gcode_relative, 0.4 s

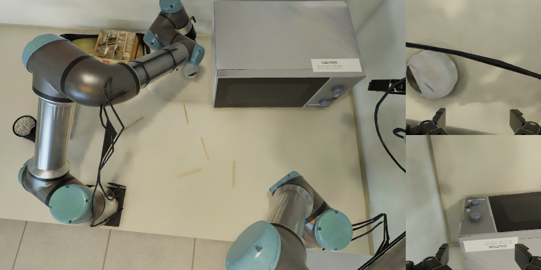R 379 -462 428, 48 0 -88, 0 100 0, 88. L 721 91 44, 9 -29 -95, 95 30 -1, 87. Camera 11 9 1012, 30 1 -95, 9 -100 1

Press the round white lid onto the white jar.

T2 G91 G1 X-54.4 Y17.3 Z-3.0 A6.3 B1.8 C0.5 S87.6
